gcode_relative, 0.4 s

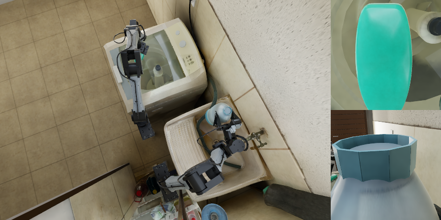R 423 52 377, 16 99 5, 99 -16 -2, 76. L 145 676 160, 1 7 -100, 77 -63 -3, 93. Camera 80 9 1233, 8 19 -98, 93 -37 0

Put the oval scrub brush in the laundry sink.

T1 G91 G1 X0.5 Y-0.1 Z0.1 A0.0 B0.0 C-0.2 S40.0
T2 G91 G1 X0.9 Y1.0 Z-18.1 A0.0 B0.0 C0.0 S92.3
